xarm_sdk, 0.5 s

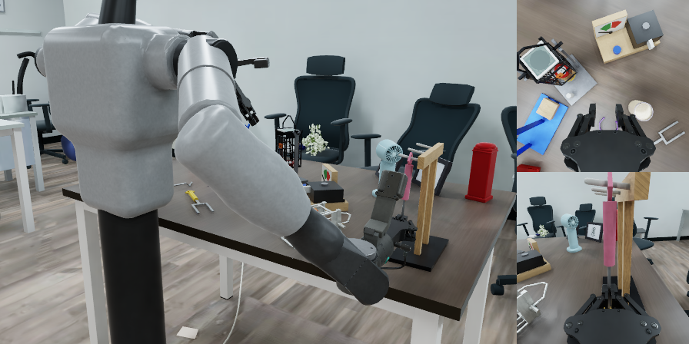R 261 -528 90, 100 3 0, 3 -100 -4, 4. L 485 11 222, 26 -48 -84, -91 -41 -5, 31. Camera -606 -781 417, 79 56 -26, 58 -81 0
right.set_servo_cartesian([260.7, -528.1, 90.5, -89.7, -87.6, -88.8])
right.set_gripper_position(46)
left.set_servo_cartesian([485.4, 10.6, 221.8, -176.8, -32.7, -67.7])
left.set_gripper_position(366)

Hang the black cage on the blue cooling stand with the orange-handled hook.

right.set_servo_cartesian([260.9, -527.9, 91.0, -87.1, -87.5, -91.3])
right.set_gripper_position(372)
left.set_servo_cartesian([465.3, 43.0, 194.2, -174.9, -38.1, -64.1])
left.set_gripper_position(371)
